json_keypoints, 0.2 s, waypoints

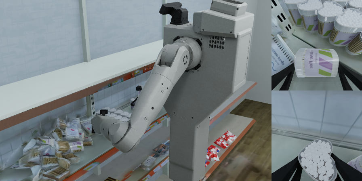R 554 -235 50, 89 17 -43, 19 -98 2, 50. L 472 177 32, 42 -67 -62, -85 -53 -1, 88. Camera -678 1473 913, 54 -77 -34, -81 -58 0
{"right": {"points": [447.6, -254.8, 102.3, 547.1, -200.4, 49.8, 560.6, -268.7, 50.9]}, "left": {"points": [421.7, 256.8, 106.3, 426.1, 148.2, 31.8, 518.1, 205.5, 32.7]}}

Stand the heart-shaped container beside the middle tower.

{"right": {"points": [447.4, -252.6, 101.9, 547.7, -201.1, 49.8, 560.1, -263.7, 50.9]}, "left": {"points": [421.7, 256.8, 106.3, 425.4, 147.8, 31.8, 518.8, 205.9, 32.7]}}
